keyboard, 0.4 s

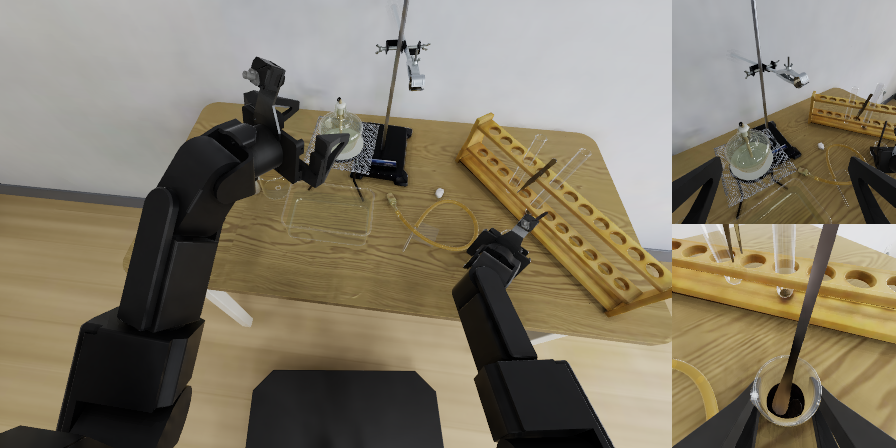R 381 602 307, 61 49 62, 72 -1 -70, 36. L -28 300 346, 67 22 71, 73 0 -68, 99. Base. Camera 631, 0 86 51, 100 0 0

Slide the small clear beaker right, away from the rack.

R> d20 r1 s15 x12
